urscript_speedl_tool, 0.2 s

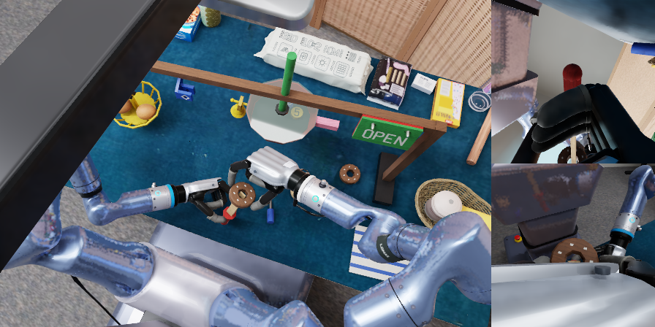R -3 837 238, -61 65 -46, -67 -10 74, 58, tips -23 68 137, -29 144 136, -29 83 76, -47 87 73, -63 88 64. L -44 982 222, 69 -7 -72, 71 26 66, 18, tips 32 88 132, 37 126 130, 36 85 76, 53 87 71, 70 91 66. Camera 1083, 0 94 35, 100 0 0

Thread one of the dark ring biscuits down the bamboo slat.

speedl(in_tool([-0.017, -0.001, 0.025, 0.00, 0.00, 0.00]), a=5) # right
rq_move(223) # right
set_thumb([0.000, 0.000, 0.000]) # right
set_index([0.000, 0.000, 0.000]) # right
set_middle([0.000, 0.000, 0.000]) # right
set_ring([0.000, 0.000, 0.000]) # right
set_little([0.000, 0.000, 0.000]) # right
speedl(in_tool([0.000, 0.000, 0.000, 0.00, 0.00, 0.00]), a=5) # left
rq_move(254) # left
set_thumb([0.000, 0.000, 0.000]) # left
set_index([0.000, 0.000, 0.000]) # left
set_middle([0.000, 0.000, 0.000]) # left
set_ring([0.000, 0.000, 0.000]) # left
set_little([0.000, 0.000, 0.000]) # left
